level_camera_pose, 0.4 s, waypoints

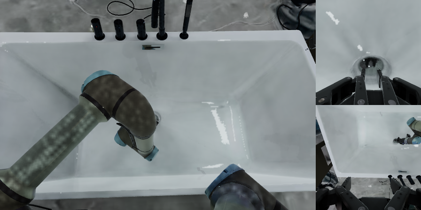R 374 331 315, 1 88 48, -100 2 -3, 88. L -16 1174 500, 27 89 36, -79 0 61, 28. Camera 1309, 1 89 45, 100 -1 0
R593583329501588548400502497088 L496793375527589536421500561028

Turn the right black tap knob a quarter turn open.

L496792375528589536421500562066
